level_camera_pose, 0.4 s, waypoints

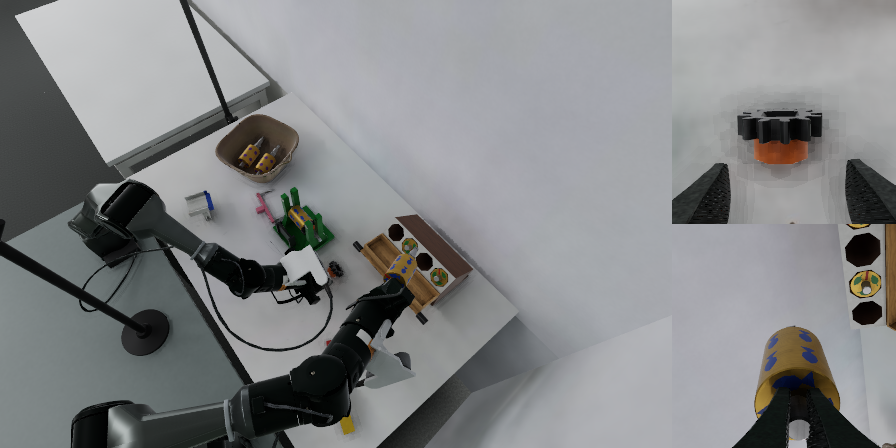R 85 584 221, 48 44 76, -58 81 -10, 12. L -42 863 361, 65 68 34, 46 1 -89, 56. Camera 902, -1 86 50, 100 1 0
R521646305548544576442581490012 L489716340565568534546501411056

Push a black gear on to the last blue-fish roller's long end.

R521646305548543576442581490001 L494722343565569533544501410056
